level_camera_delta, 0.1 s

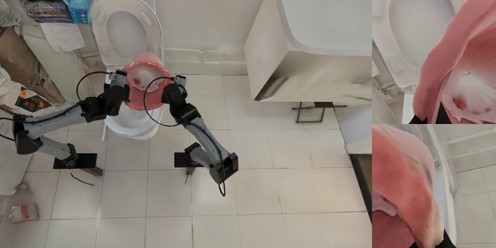R -31 859 530, -22 51 83, 94 35 3, 4. L -248 800 543, 2 25 97, 97 23 -8, 5. Camera 1505, 5 92 38, 100 -5 0

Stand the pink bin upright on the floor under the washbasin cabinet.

R501499499501498497496 L501503500499501502495
